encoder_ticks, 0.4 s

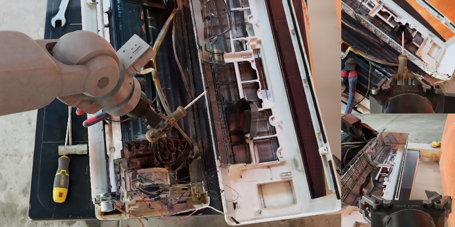R joints -121 73 71 135 21 -31 -37, 304 -338 221, 80 22 -56, 27 -96 0, 102. L joints -59 -52 114 -118 -127 35 -1, 353 54 244, -1 -39 -92, -73 -63 27, 26. Camera 92 46 1063, 33 0 -94, -1 -100 0
671,2876,2854,3584,2285,1693,1632,102,1375,1459,3347,710,602,2451,2035,26

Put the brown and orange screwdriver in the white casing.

671,2876,2854,3584,2285,1693,1632,102,1433,1299,3248,667,291,2251,1845,12
